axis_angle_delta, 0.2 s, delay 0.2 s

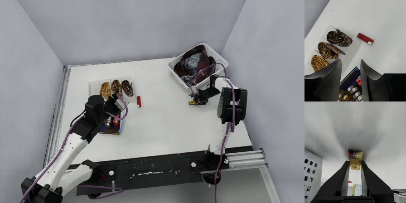R 375 -307 20, 7 65 -76, -99 -5 -14, 23. L 295 124 245, 69 -61 -38, -72 -57 -39, 31. Camera -128 -1 987, 48 -3 -87, -9 -100 -2

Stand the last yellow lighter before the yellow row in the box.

right position: -1.5 2.5 7.3; rotation: -0.02 0.69 -0.72 13.7; gripper: 1.2
left gripper: 2.9
